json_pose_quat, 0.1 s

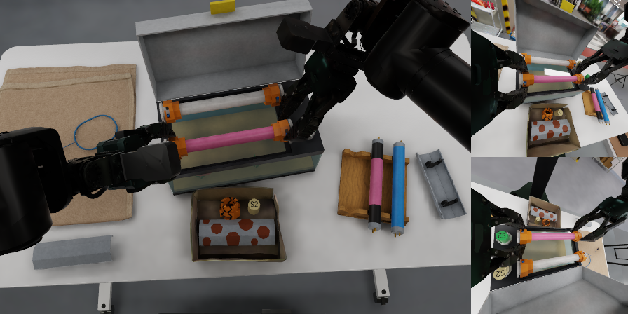R 516 -92 142, -26 47 -84, 97 14 -21, 41. L 479 120 142, 51 -42 -75, -85 -14 -50, 44. Camera 152 5 824, 41 0 -91, -2 -100 -1
{"right": {"position": [0.516, -0.092, 0.142], "rotation": [0.264, -0.648, -0.708, -0.090], "gripper": 0.041}, "left": {"position": [0.479, 0.120, 0.142], "rotation": [0.031, -0.669, 0.654, -0.352], "gripper": 0.044}}

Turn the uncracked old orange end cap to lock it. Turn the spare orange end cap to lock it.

{"right": {"position": [0.515, -0.092, 0.141], "rotation": [0.244, -0.644, -0.716, -0.113], "gripper": 0.036}, "left": {"position": [0.480, 0.120, 0.142], "rotation": [0.010, -0.678, 0.653, -0.336], "gripper": 0.039}}
